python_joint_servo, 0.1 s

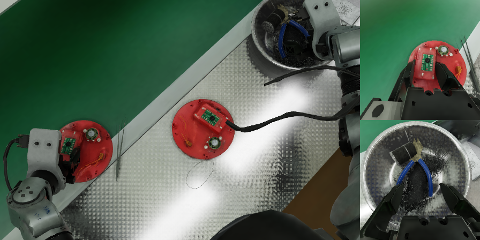R joints -28 -43 -34 35 4 56 30, 247 -451 25, 49 -26 -83, -44 -90 2, 74. L joints -63 15 -6 60 12 18 -45, 411 62 13, 46 -56 -69, -77 -64 0, 41. Camera 126 24 729, 23 -22 -95, -68 -73 0
right.servo_j([-0.486, -0.753, -0.594, 0.610, 0.076, 0.970, 0.531])
right.gripper.move(0.074)
left.servo_j([-1.093, 0.259, -0.111, 1.050, 0.213, 0.312, -0.788])
left.gripper.move(0.041)

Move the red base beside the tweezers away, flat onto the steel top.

right.servo_j([-0.459, -0.773, -0.609, 0.497, 0.088, 1.072, 0.552])
left.servo_j([-1.069, 0.269, -0.116, 0.960, 0.212, 0.389, -0.816])
left.gripper.move(0.000)
